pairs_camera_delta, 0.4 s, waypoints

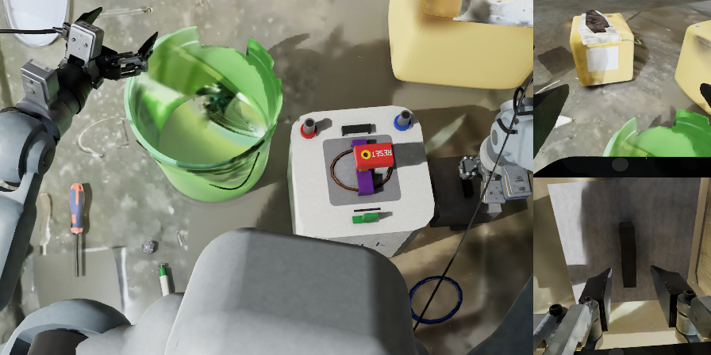R 424 -2 1389, -1 23 97, -100 8 -3, 34. L -219 -252 1070, 41 -72 56, 90 41 -14, 101. Camera 1450, 0 -32 -95

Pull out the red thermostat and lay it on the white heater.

R: position x=+1 y=-1 z=-13 rotation rx=-0.3 ry=+0.1 rz=+0.0 grip=+1
